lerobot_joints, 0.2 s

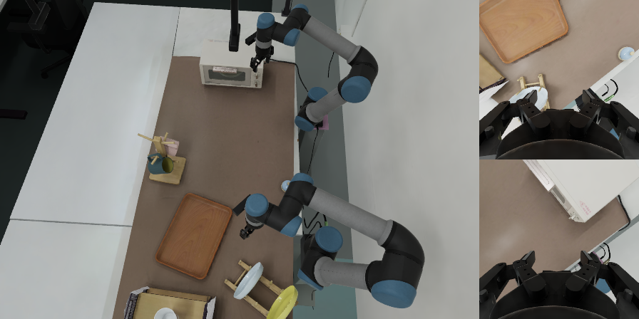R joints -203 -114 97 -74 -89 18, 336 -417 327, 1 1 -100, -66 -75 -1, 85. L joints -204 -117 116 -88 -90 18, 323 422 307, -3 0 -100, -67 -74 1, 85. Camera 365 797 1663, 3 -45 -89, -100 -7 1
{"right_j1.pos": -203.4, "right_j2.pos": -113.5, "right_j3.pos": 97.0, "right_j4.pos": -73.6, "right_j5.pos": -89.3, "right_j6.pos": 18.0, "right_grip.pos": 100, "left_j1.pos": -204.2, "left_j2.pos": -117.0, "left_j3.pos": 116.3, "left_j4.pos": -88.1, "left_j5.pos": -90.5, "left_j6.pos": 18.4, "left_grip.pos": 100}

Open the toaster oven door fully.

{"right_j1.pos": -202.6, "right_j2.pos": -110.9, "right_j3.pos": 97.0, "right_j4.pos": -76.5, "right_j5.pos": -89.8, "right_j6.pos": 24.0, "right_grip.pos": 100, "left_j1.pos": -204.3, "left_j2.pos": -116.8, "left_j3.pos": 115.5, "left_j4.pos": -85.6, "left_j5.pos": -87.8, "left_j6.pos": 12.1, "left_grip.pos": 100}
